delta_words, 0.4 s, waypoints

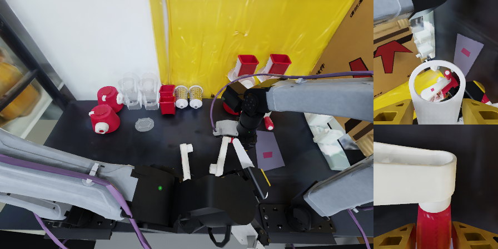R 194 505 313, 8 99 9, 13 -10 99, 26. L 147 367 124, 80 44 40, -49 87 4, 36. Camera 553, 0 79 61, 100 0 0

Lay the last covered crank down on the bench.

R right 54 up 21 near 33 tipaway 2 ccw 2 tipleft 14 close 26 L tipaway 0 close 7
